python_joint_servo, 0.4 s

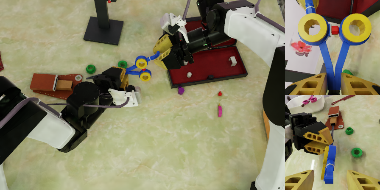R joints 13 123 95 -53 -63 -64, 389 -67 130, -12 88 -45, 97 1 -24, 39. L joints -41 113 32 69 -7 63, 362 30 76, 82 -53 -22, -40 -25 -88, 16. Camera 2 3 707, 42 -4 -91, -2 -100 4
right.servo_j([0.228, 2.144, 1.657, -0.923, -1.097, -1.123])
right.gripper.move(0.039)
left.servo_j([-0.720, 1.968, 0.553, 1.198, -0.122, 1.103])
left.gripper.move(0.016)

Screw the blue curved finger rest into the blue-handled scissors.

right.servo_j([0.228, 2.140, 1.657, -0.923, -1.097, -1.123])
right.gripper.move(0.035)
left.gripper.move(0.000)
